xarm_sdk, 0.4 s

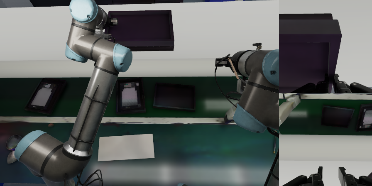R 480 -280 688, 71 0 -71, 0 100 0, 34. L 708 200 685, 70 1 -71, 0 100 0, 11. Camera 2 3 1223, 53 6 -84, 3 -100 -5
right.set_servo_cartesian([480.3, -280.3, 688.1, 179.8, 45.0, 180.0])
right.set_gripper_position(333)
left.set_servo_cartesian([708.3, 200.0, 684.8, 179.6, 44.6, -180.0])
left.set_gripper_position(111)

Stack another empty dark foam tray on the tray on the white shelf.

right.set_servo_cartesian([480.1, -280.2, 688.1, 179.9, 45.0, 180.0])
right.set_gripper_position(328)
left.set_servo_cartesian([716.6, 197.0, 678.4, 179.7, 44.7, -180.1])
left.set_gripper_position(0)
